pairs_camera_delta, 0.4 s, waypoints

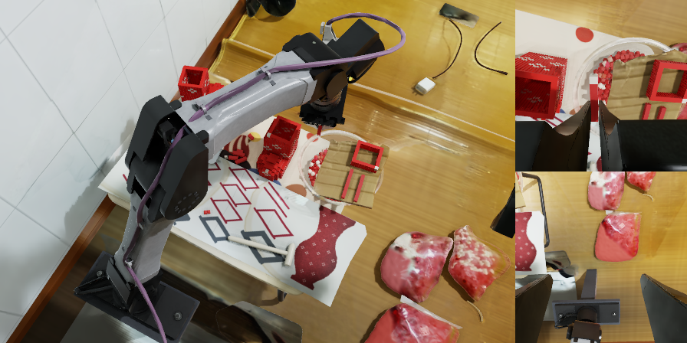R 355 82 510, 22 -1 97, 89 42 -20, 87. L 125 -97 783, 17 2 99, 97 18 -17, 7. Camera 800, 1 -45 -89

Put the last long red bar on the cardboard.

R: position x=+0 y=+0 z=+0 rotation rx=+0.1 ry=+0.0 rz=+0.0 | L: position x=+42 y=+37 z=+18 rotation rx=-2.9 ry=+0.3 rz=+7.0 grip=-7
